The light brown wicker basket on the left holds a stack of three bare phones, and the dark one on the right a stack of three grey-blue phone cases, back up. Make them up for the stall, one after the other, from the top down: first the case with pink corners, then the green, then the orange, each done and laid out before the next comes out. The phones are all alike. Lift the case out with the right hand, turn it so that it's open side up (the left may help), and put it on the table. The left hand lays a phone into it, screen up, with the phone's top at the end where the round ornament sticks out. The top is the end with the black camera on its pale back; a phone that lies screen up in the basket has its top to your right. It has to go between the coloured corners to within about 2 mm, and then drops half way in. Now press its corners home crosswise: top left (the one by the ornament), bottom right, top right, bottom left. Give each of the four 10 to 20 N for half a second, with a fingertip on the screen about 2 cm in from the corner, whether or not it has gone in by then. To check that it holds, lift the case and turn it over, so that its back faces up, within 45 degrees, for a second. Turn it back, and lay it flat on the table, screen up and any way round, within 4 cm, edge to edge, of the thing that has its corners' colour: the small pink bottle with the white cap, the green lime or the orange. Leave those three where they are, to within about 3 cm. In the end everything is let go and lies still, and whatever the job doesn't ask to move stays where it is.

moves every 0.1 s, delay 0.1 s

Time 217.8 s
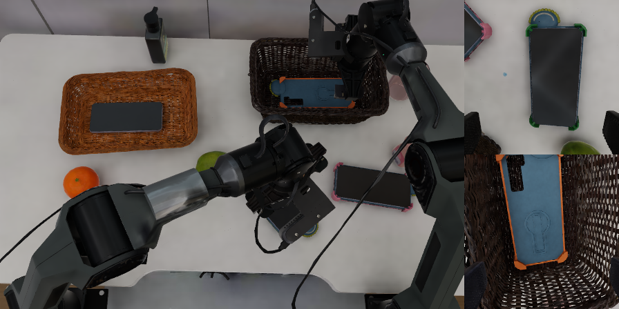C570 R557691366498598520505480598098 L527691305514599508423516438099

R497511499497497499500
R497507498498498499500
R497506498
R498506498498498500500
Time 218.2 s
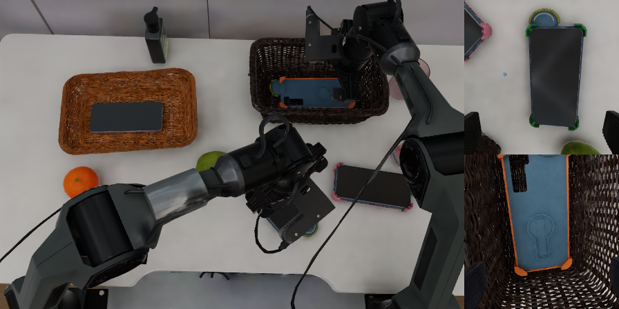C570 R557694366498598518503482598098 L527691305514599508423516438099

R498509497497498499500
R499510497497499499500
R499506498
R499502498
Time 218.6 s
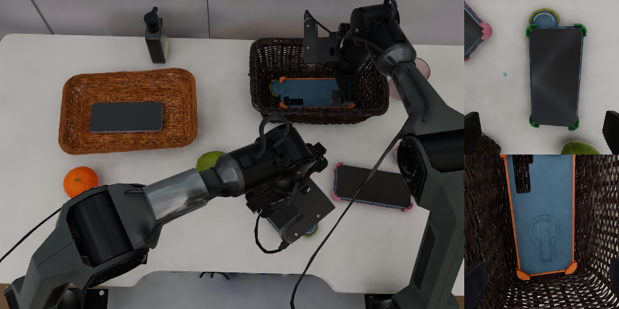C570 R557697365498599516503484599098 L527691305514599508423516438099

R499500499
hold
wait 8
R500510502498499500493
R501520504496499499493
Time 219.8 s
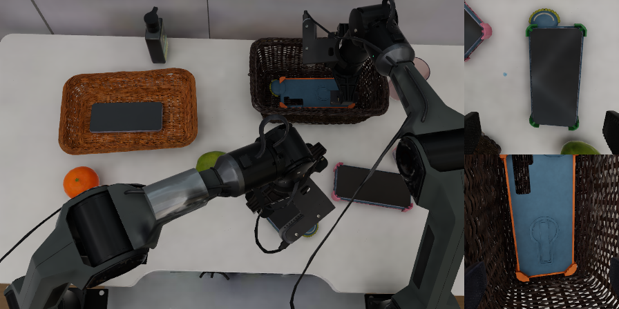C570 R557698366498599516502484599096 L527691305514599508423516438099

R502531505495499499500
R503534504494499499500
R504531505495499499500
R505525505496500499500
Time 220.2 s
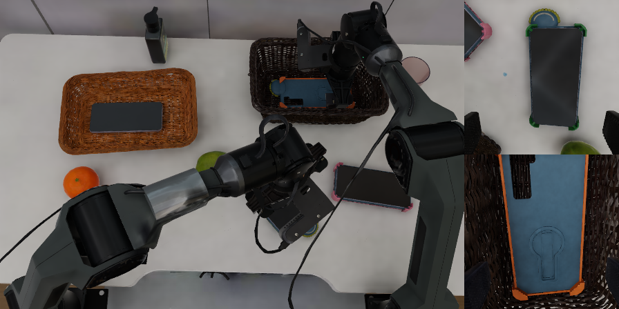C570 R556709367499600510500490600092 L527691305514599508423516438099

R505519504497500500500
R505512503
R505510502498501500500
R504509501
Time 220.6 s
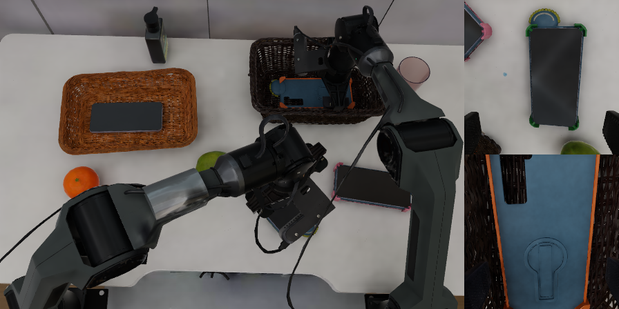C570 R556714369500600507499493600092 L527691305514599508423516438099

R504510500
R504510500498501500500
R504511500
R504512500498501500500
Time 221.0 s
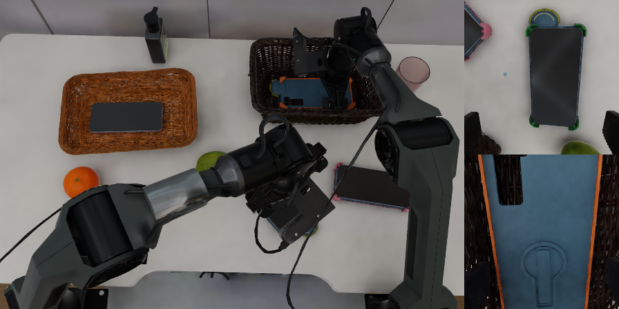C570 R556716369500600506499494600092 L527691305514599508423516438099

R504510500
R503509500
R503508499
R504508499
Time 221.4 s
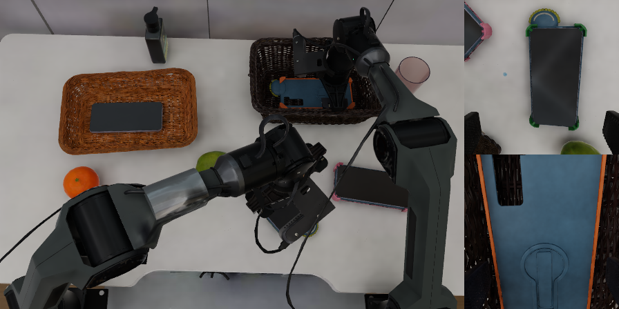C570 R556716369500600505499495600092 L527691305514599508423516438099

R504508499
R504508499
R503508499
R503507499
R503507499
R503506499
R503506499
R502506500
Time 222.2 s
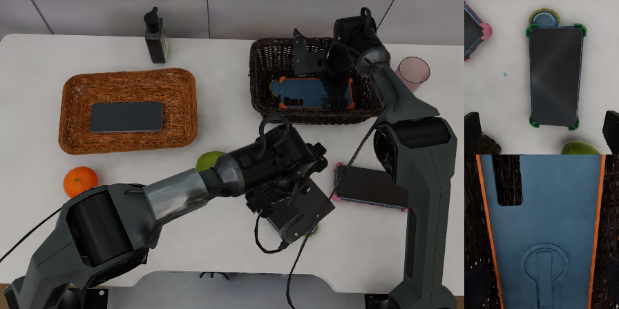C570 R557716369500600505500495600092 L527691305514599508423516438099

R502506499
R503506499
R502506499
R502506500
R502506500
R502506499
R502500499
R502494499501500500500
R502479497504500500500
R501465495506500501500
R499452493508500501500
R497440493509501502500
R496446495509501502500
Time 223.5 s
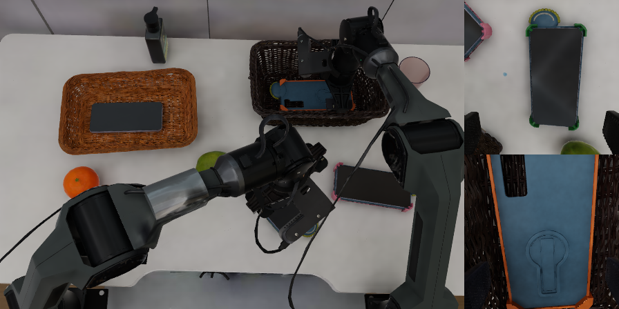C570 R558709366499600509501491600092 L527691305514599508423516438099

R495456496507500501500
R495471497505500501500
R494479498503500501500
R494483498
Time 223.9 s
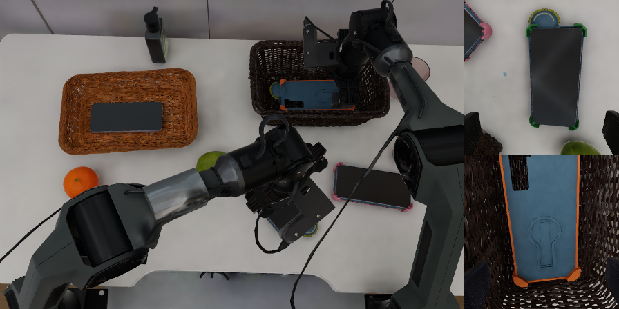C570 R558702365499599512501488599092 L527691305514599508423516438099

R494483499503500500500
R494483499503500500500
R494483499503499500500
R496486499
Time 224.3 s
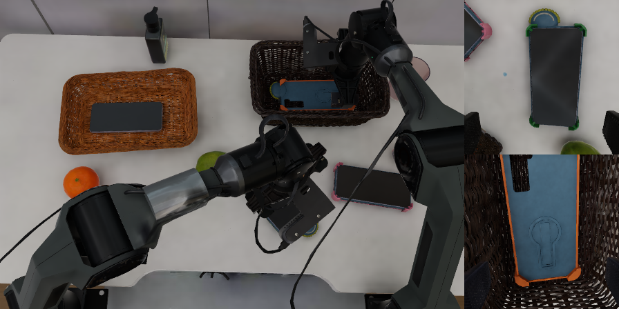C570 R557700365498599514502486599092 L527691305514599508423516438099

R498491499
R500497499
hold
hold
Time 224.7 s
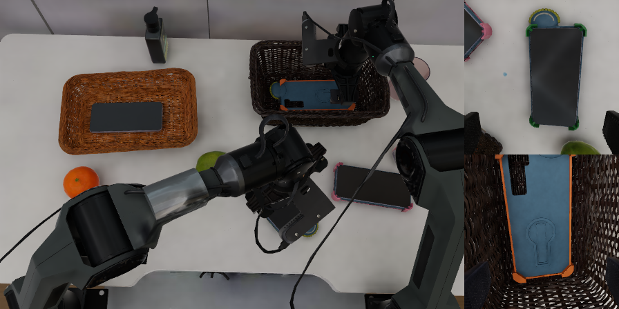C570 R557698366499599516501484599092 L527691305514599508423516438099

hold
R500510501498500500500
R501519503496500499500
R502531504494499499500
R503536505493499498500
R504534504494499498500
R504529504495499499500
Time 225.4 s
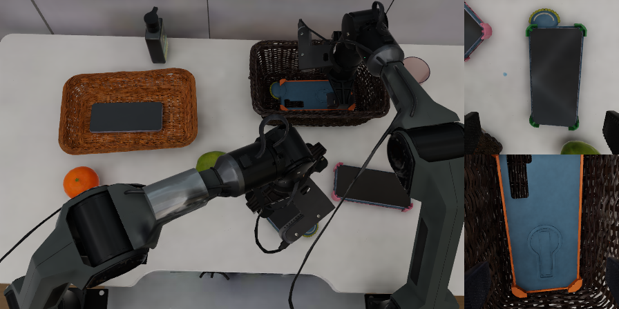C570 R556707366500600509500491600092 L527691305514599508423516438099

R505523504496499499500
R505516504
R504513503
R504512503498500500500
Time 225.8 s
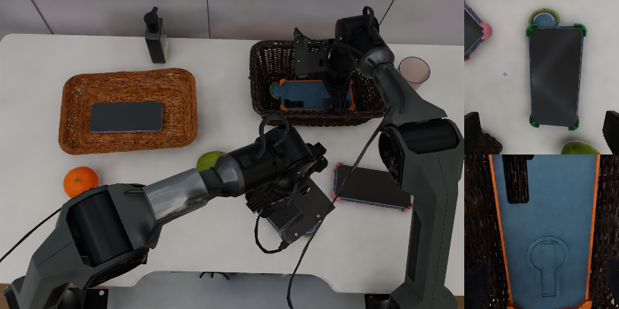C570 R556713366500600506499494600092 L527691305514599508423516438099

R504512504
R504514503498500500500
R504513502
R503513502497500500500
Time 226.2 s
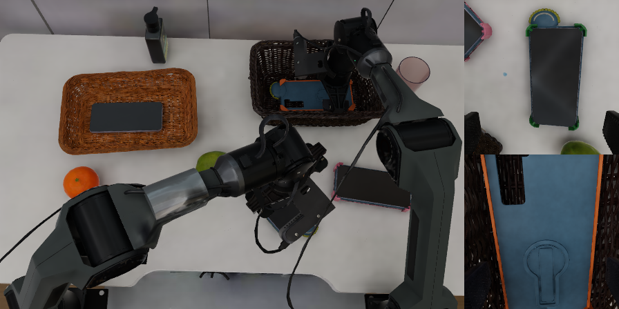C570 R557715367501600505500495600092 L527691305514599508423516438099

R503512502
R503510501
R503507501
R503507501
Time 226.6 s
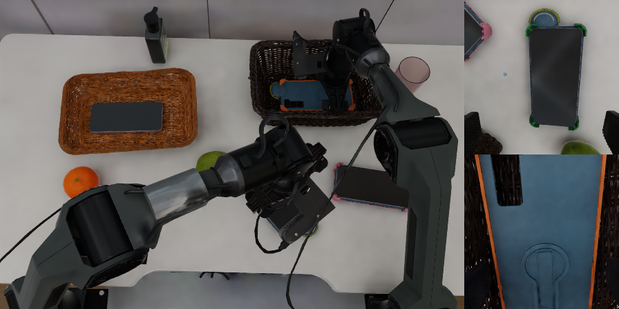C570 R557717367501600503500497600092 L527691305514599508423516438099

R503507501
R503507501
R503506501
R503506501
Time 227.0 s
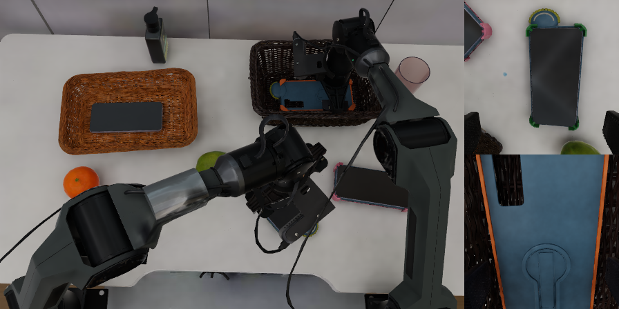C570 R557717367501600502500498600092 L527691305514599508423516438099

R503505501
R503504501
R502504501
R502504501
R502504501
R502504501
R501503500
R501503500
R501503500
R501503501
R502503501
R501503500
R501503500
R501499502501500499507
R501495503502500499507
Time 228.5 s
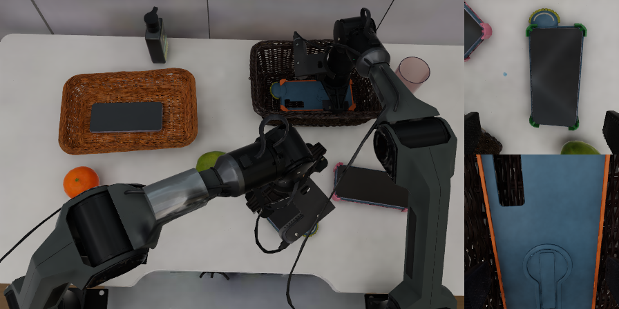C570 R557717367500600502500498600094 L527691305514599508423516438099

R501494506503499500505
R500494508503499501500
R500498507
R499501505501500500500
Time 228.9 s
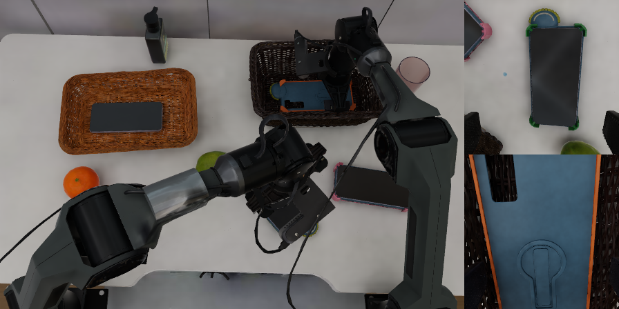C570 R558717368500600503499497600099 L527691305514599508423516438099

R497504503
R497506503
R496505501
R495497499
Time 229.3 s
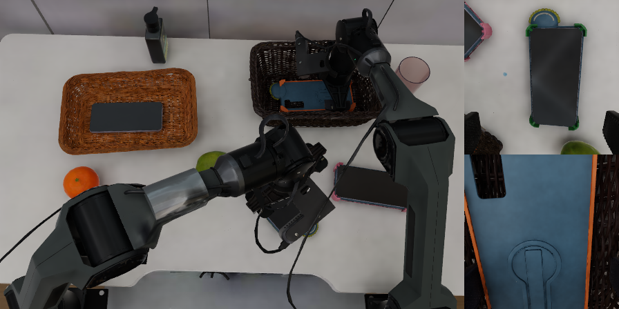C570 R558719370500600504499496600099 L527691305514599508423516438099

R495498500
R495499502
R495499501
R495499500
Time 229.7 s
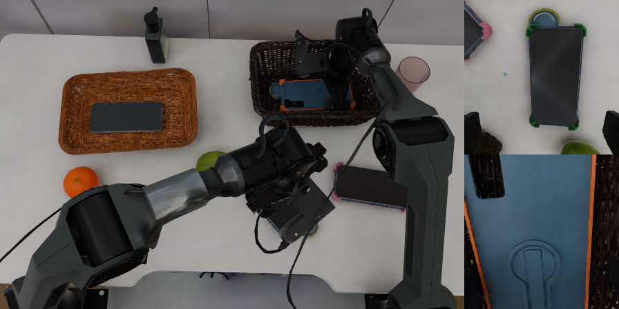C570 R558719370500600504498496600099 L527691305514599508423516438099

R495499499
R495499499
R495499498
R495498498
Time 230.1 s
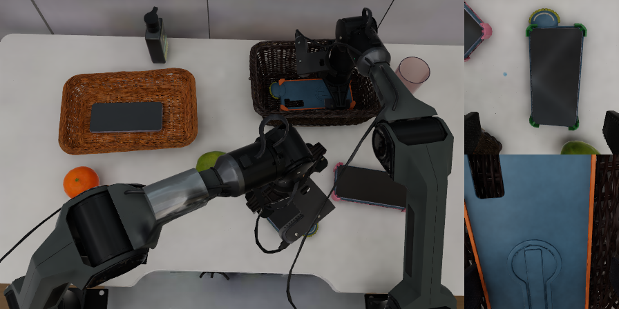C570 R559719370500600504498496600099 L527691305514599508423516438099

R496499498
R498499499
R498499499
R498499499
R498499499
R498499499
R498499499
R498499499
R498499500
R498499500
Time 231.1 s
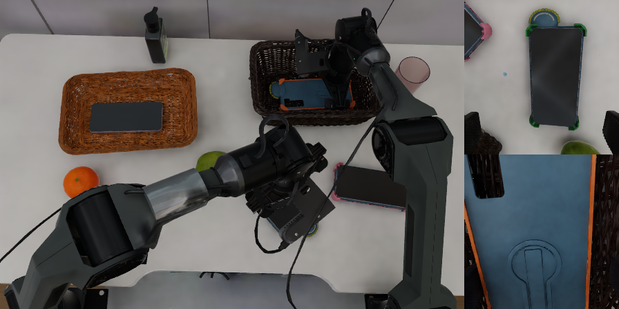C570 R558719370501600504499496600099 L527691305514599508423516438099

hold
hold
hold
R499499500501499500460
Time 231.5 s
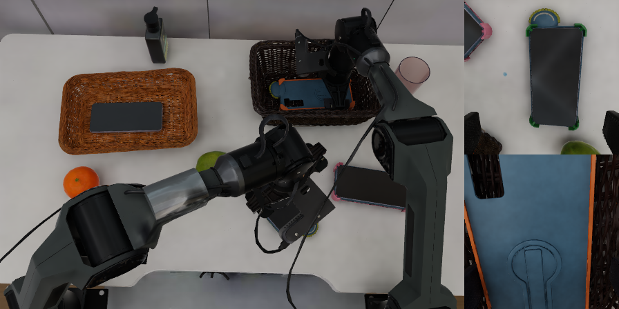C570 R558719370501600504499496600099 L527691305514599508423516438099

R499499500501499500460
R499500499500499500460
R500500499500499500460
R500500499500499500460
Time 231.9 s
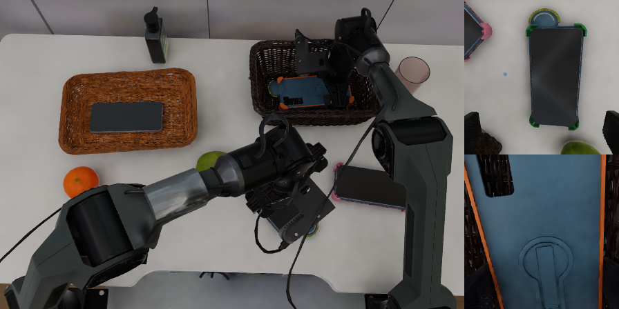C570 R558719370501600504499496600081 L527691305514599508423516438099

R500500499500499500460
R500496499 L499499500499498499500
R500492499502500501490 L499498500498496498500
R500478500504500501490 L496494499495492496500
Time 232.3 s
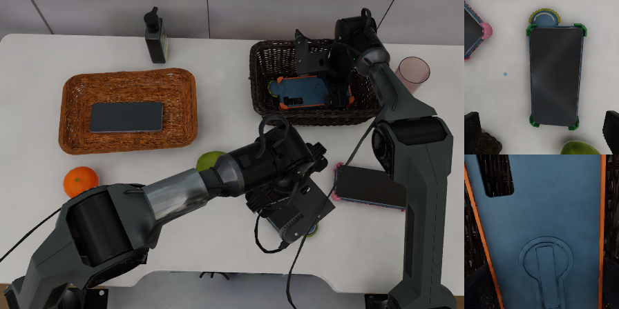C570 R558719370501600505499495600081 L527690305515599508424516437099

R500465501507500501490 L494492497492489495500
R500452504510500502490 L493491495490487495500
R501443507512501503490 L493491494489486494500
R502443508512501503490 L494491494489487495500
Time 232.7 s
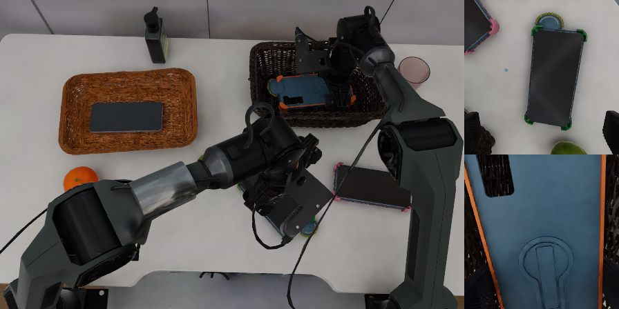C570 R557710369500600510498490600081 L525687305520598503434515427099

R501444506511503504490 L494490494489486494500
R499445502510505506490 L493488494488485494500
R499454501508505506490 L494491494490487495500
R496458496506509510490 L494488494489486494500
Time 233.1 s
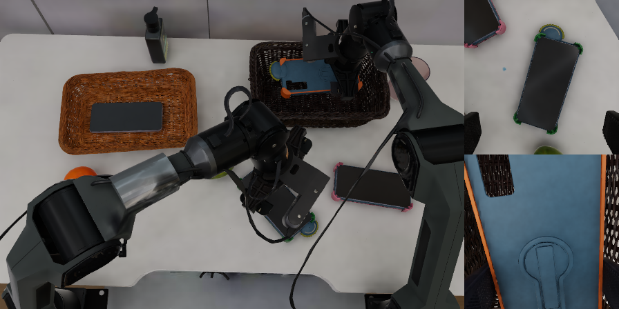C570 R557696369496598519501481598081 L524682305526596496447511416099

R493460492504512514490 L493486493487484493500
R490461488502516517490 L493483493485482492500
R490460488502518519490 L494481494485482491500
R491461488501519520490 L494480494485482491500
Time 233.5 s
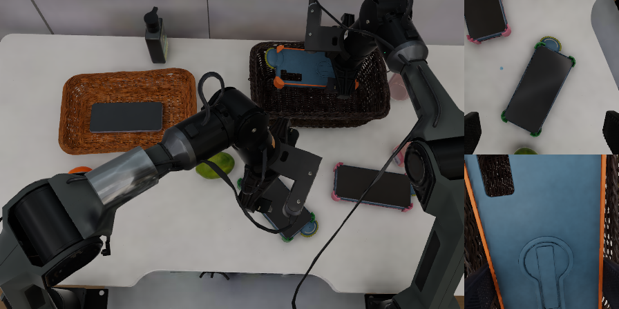C570 R551687364484597520517482597081 L521676304535593489464503407099

R491461489501519520490 L494479494484482491500
R491460490501519521490 L494478494484482491500
R490459489501519521490 L494478494484482491500
R491459489500519521490 L494477494483482490500
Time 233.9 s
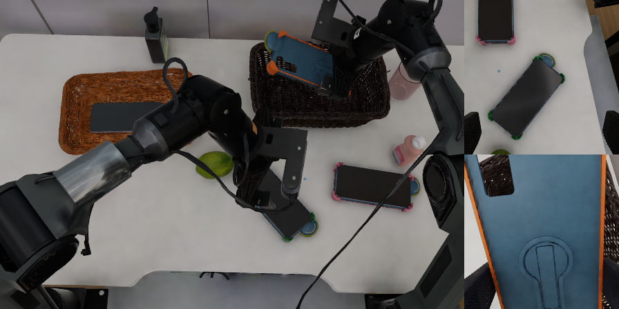C570 R546678359469592522538491592081 L519668304547587484484491402099

R491458490499519521490 L495476495483482490500
R491457490499518521490 L495475496483483490500
R492457489499518521490 L495475496483483490500
R492457489499518521490 L495474496483483490500
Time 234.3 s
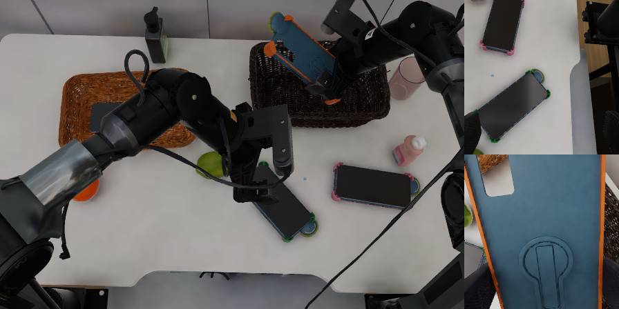C570 R541668353454585525556505583080 L517660304560578481502475403099

R493456489498518521490 L494474496483484489500
R493456489498518521490 L494473497483484489500
R494456489498517521490 L494472497483484489500
R495455489498517522490 L494471498483484488500
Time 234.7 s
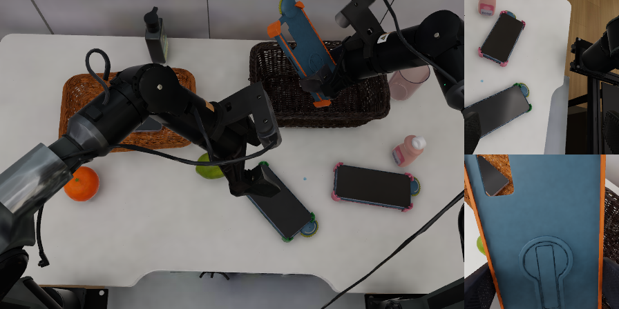C570 R537658348442576530567524570080 L514650304571568481516458411099

R496455489497516522490 L494471499483485488500
R497455489497516522490 L493470500482485487500
R497455489497516522490 L492470500482486487500
R497455487497515522490 L491469500482486487500
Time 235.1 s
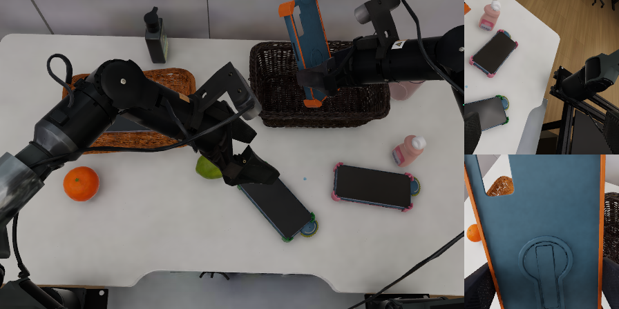C570 R534647343431563536570544556080 L512640304582555484525440424099

R496456486496514522490 L491469500483487486500
R490455481496511522490 L490468500483487486500
R483455477495508523490 L489468501483487485500
R479459474496504520490 L490472501484489486500
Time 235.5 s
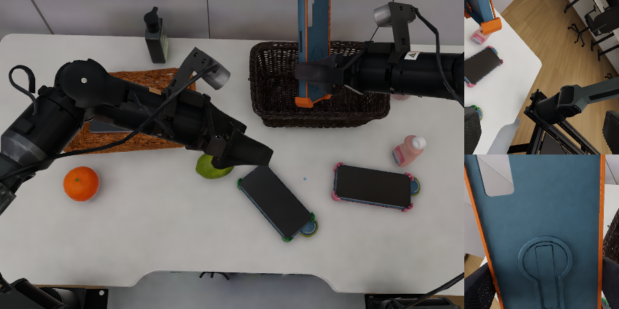C570 R530636337423549540564564543080 L508630305591540490526425440099

R476462472497500518490 L491475501486491488500
R475465471497498516490 L491478501487492489500
R484472481499499512490 L494486501491495492500
R486473480499499511490 L494486500491495492500
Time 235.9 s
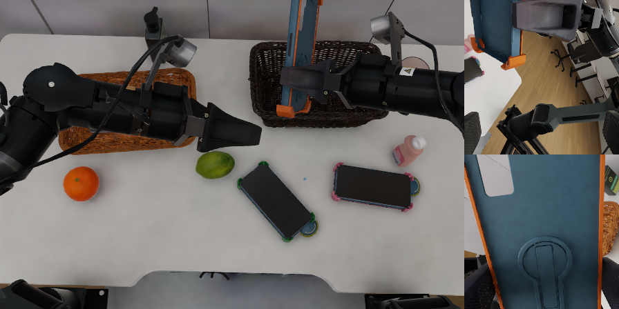C570 R522629328415538536551577539080 L505622306596528495523415453099

R485471476498499513490 L493484501491495491500
R481468470496497515490 L490480501489494489500
R487473479499498511490 L493485501492496492500
R489473478498498511490 L492485500492496491500
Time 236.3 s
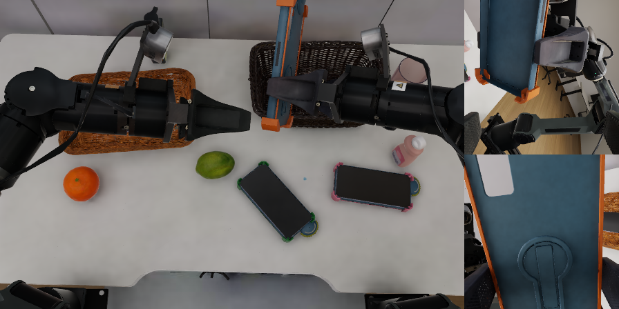C570 R515623320410529531540585536080 L502616307598519500518409462099

R488472473497498512490 L491483500491495490500
R486469469495497514490 L489481500489494489500
R487468465494496515490 L489480500490495488500
R489468466494495515490 L490482501491495489500
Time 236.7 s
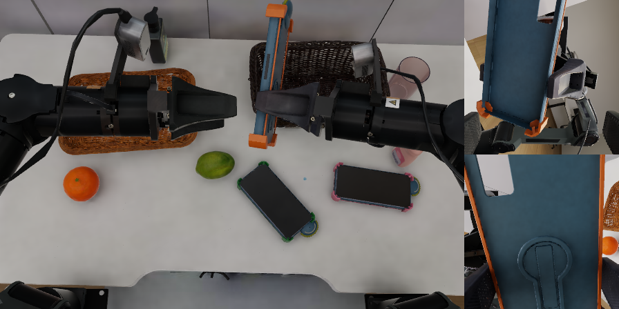C570 R510618311405520525528591530080 L498611307599510505511405472099

R492471469494496514490 L491485501492496491500
R496476479497498510490 L494490501494497494500
R498478482498498509490 L496494501495498495500
R499479484498498508490 L497496501496499496500
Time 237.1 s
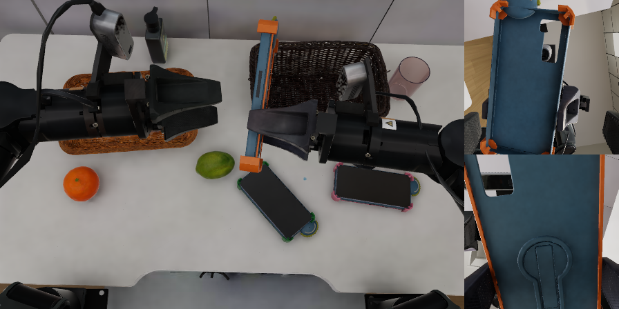C570 R507614302403512519516596523080 L496607307600503508505403478099

R499480485498498508490 L498497502497499496500
R500481486499499507490 L498497502497499497500
R501482488500499506490 L498498501498499497500
R501483490501500506490 L498498501498499498500
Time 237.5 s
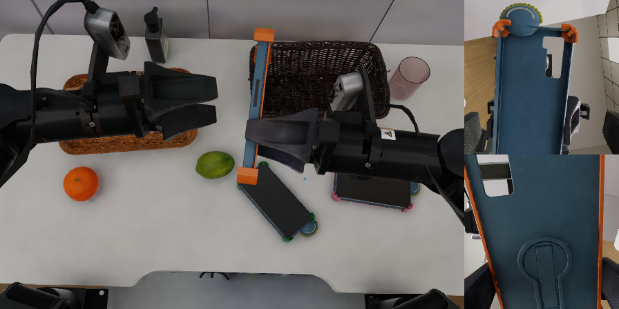C570 R505611298402507516510598519080 L495606307600501509503402480099

R502484491501500506490
R502484492501500505490
R502484492501500505490 L500500502
R502485493501500505490
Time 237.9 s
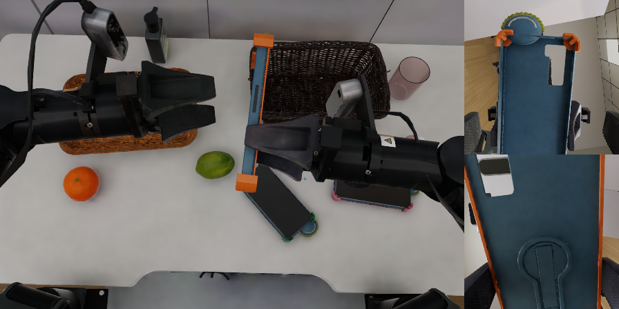C570 R505610296401504515507598517080 L495605307600501510503402481099

R503486495502500504490 L500501502
R503487498503501503490
R504487498503501503490
R504487498503501503490
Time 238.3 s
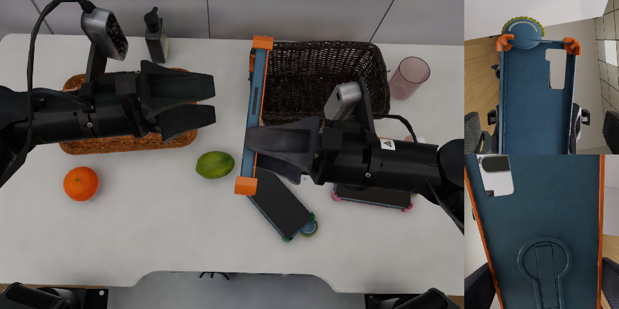C570 R505610295401503515506599516080 L495605307600500510502402482099

R504487498503501503490
R503489499503501502490
R502492500
R501494501
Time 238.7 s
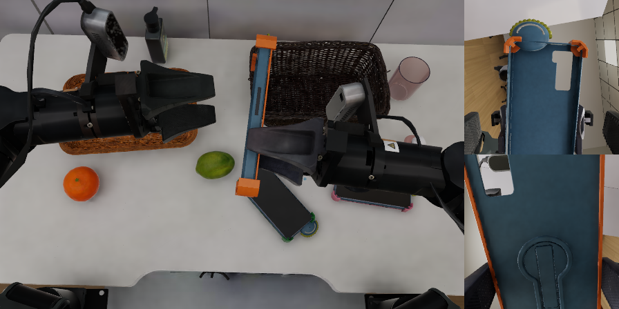C570 R505608294401501515504598517080 L495605307600500510502402482099

R501496501
R501498501
R500499501
hold
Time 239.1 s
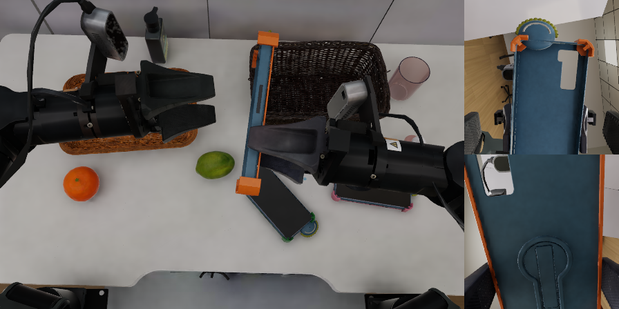C570 R505606294401501515503598518080 L495605307600500510502402482099

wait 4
L509498502502500500500
L517496504504500500500
L523494504505500500500
L522492503505500500500
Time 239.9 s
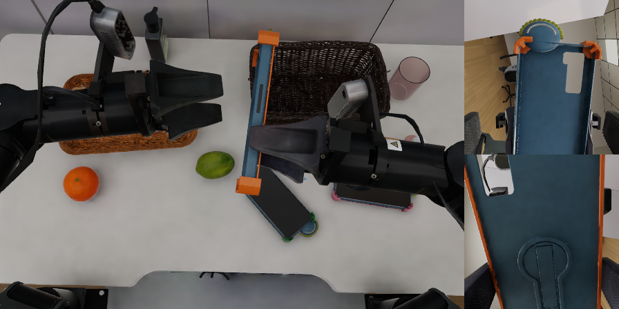C570 R505606294401501515503598518080 L499606308600500510502402480099

L519492501505500500500
L516493500504500500500
L514494499504500500500
L512494499503500500500
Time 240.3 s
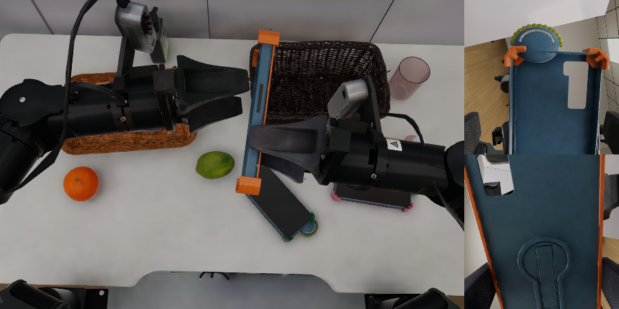C570 R505606295401501515504598518080 L505605309599501511503403476099

L509494499
L509493499
L509494499
L509495499
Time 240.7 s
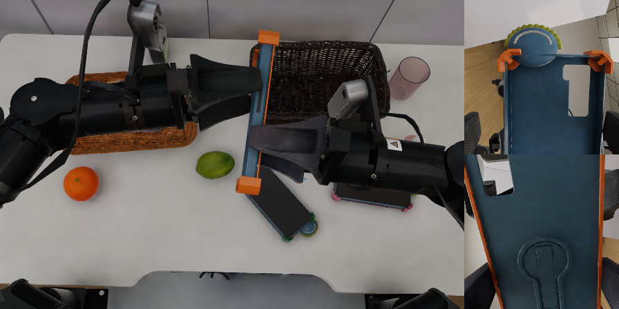C570 R505606295401501515504598518080 L507605309599501511503403475099

L506495498
L504495498
L502494497
L502495497
